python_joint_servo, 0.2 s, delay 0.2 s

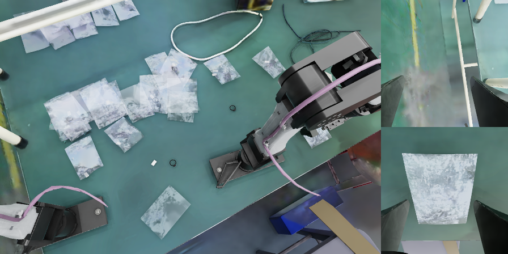R joints -88 89 49 -51 -19 -95, 34 -497 30, 33 4 -94, 13 -99 0, 87. L joints 60 94 106 -64 46 44, 276 534 320, 84 2 -54, 1 -100 -2, 87. Camera -113 -37 709, 36 -14 -92, -33 -94 1
right.servo_j([-1.530, 1.547, 0.847, -0.892, -0.339, -1.659])
right.gripper.move(0.087)
left.servo_j([1.055, 1.636, 1.857, -1.123, 0.808, 0.763])
left.gripper.move(0.087)

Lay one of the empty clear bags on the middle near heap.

right.servo_j([-1.525, 1.566, 0.818, -0.845, -0.345, -1.656])
